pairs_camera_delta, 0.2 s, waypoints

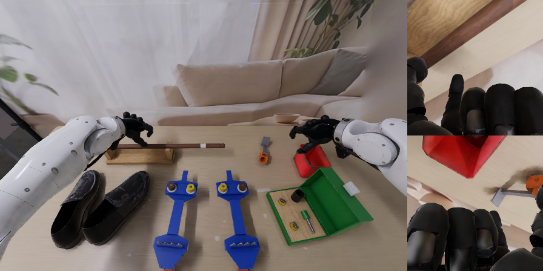R 364 33 638, -34 65 68, -4 71 -70, 50, tips -27 -118 205, -6 -185 211, -4 -124 120, -5 -129 104, 21 -117 96. L -239 20 698, 35 68 64, 0 -69 73, 41, tips -25 133 205, -1 177 197, -4 128 108, 4 136 94, 15 128 80. Camera 622, -1 -70 -72

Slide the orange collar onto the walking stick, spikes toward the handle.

R: position x=-20 y=-1 z=+2 rotation rx=+2.4 ry=-2.7 rz=-9.3 grip=-1 thumb thumb_x=-1 thumb_y=+0 thumb_z=+0 index index_x=+0 index_y=+0 index_z=+0 | L: position x=+0 y=+0 z=+0 rotation rx=-0.3 ry=+0.1 rz=-0.2 grip=+4 thumb thumb_x=+0 thumb_y=+0 thumb_z=+0 index index_x=+0 index_y=+0 index_z=+0
